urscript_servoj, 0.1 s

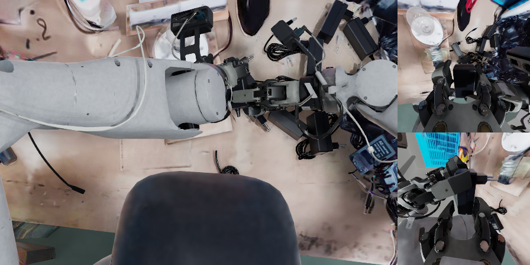R joints 24 -47 -50 -93 76 -28 41, 390 -50 234, -8 93 -37, 16 -35 -92, 43. L joints -39 -80 40 -106 -113 29 22, 445 -26 234, 47 -25 -85, 21 -90 38, 53. Camera 142 0 1280, 17 2 -99, 10 -100 0
servoj([0.4206, -0.8225, -0.8647, -1.6201, 1.3197, -0.4862, 0.7130]) # right
rq_move(164) # right
servoj([-0.6872, -1.3944, 0.6941, -1.8431, -1.9782, 0.5033, 0.3836]) # left
rq_move(144) # left

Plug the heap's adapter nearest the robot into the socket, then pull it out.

servoj([0.4684, -0.7413, -0.8861, -1.6145, 1.3262, -0.4887, 0.8001]) # right
rq_move(162) # right
rq_move(232) # left
